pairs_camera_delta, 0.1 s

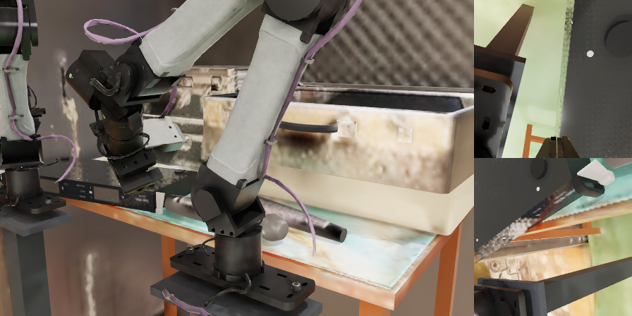R -193 16 803, -17 47 87, 50 80 -33, 90. L -481 -19 1030, 6 97 22, 35 -23 91, 0. Camera 309, 0 -98 -22

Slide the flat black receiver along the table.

R: position x=-4 y=+10 z=+0 rotation rx=+2.6 ry=+0.9 rz=+4.7 | L: position x=-27 y=+13 z=-15 rotation rx=-1.1 ry=+2.7 rz=+2.0
